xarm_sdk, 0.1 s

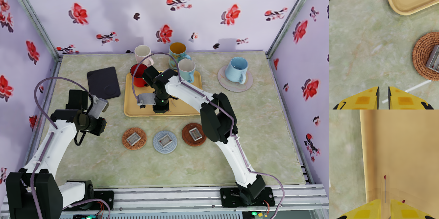R 377 27 48, 8 13 -99, 100 1 8, 9. L 267 261 117, 37 -19 -91, -40 -92 3, 9. Camera -158 16 955, 51 -1 -86, -2 -100 0
right.set_servo_cartesian([377.5, 27.0, 48.3, 175.3, -7.3, 91.2])
right.set_gripper_position(84)
left.set_servo_cartesian([266.9, 260.9, 117.3, 177.9, -24.6, -22.6])
left.set_gripper_position(86)

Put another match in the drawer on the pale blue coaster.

right.set_servo_cartesian([384.4, 25.1, 37.7, 183.1, -6.1, 90.4])
right.set_gripper_position(76)
left.set_servo_cartesian([266.8, 261.0, 117.2, 178.0, -24.5, -22.6])
left.set_gripper_position(74)
